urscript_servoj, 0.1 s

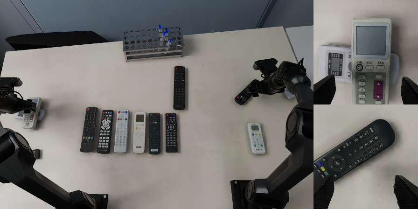R joints -11 112 -71 6 44 -31, 382 -405 66, 22 1 -98, 8 -100 1, 71. L joints 42 121 -94 -11 59 45, 384 544 73, 17 -2 -99, -9 -100 1, 68. Camera 5 12 886, 40 0 -92, -7 -100 -4
servoj([-0.2003, 1.9539, -1.2446, 0.1056, 0.7620, -0.5460]) # right
rq_move(72) # right
servoj([0.7308, 2.1053, -1.6434, -0.1957, 1.0306, 0.7816]) # left
rq_move(81) # left

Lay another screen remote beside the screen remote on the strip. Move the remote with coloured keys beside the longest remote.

servoj([-0.3658, 2.1277, -1.5800, 0.1347, 0.9626, -0.7992]) # right
rq_move(70) # right
rq_move(80) # left
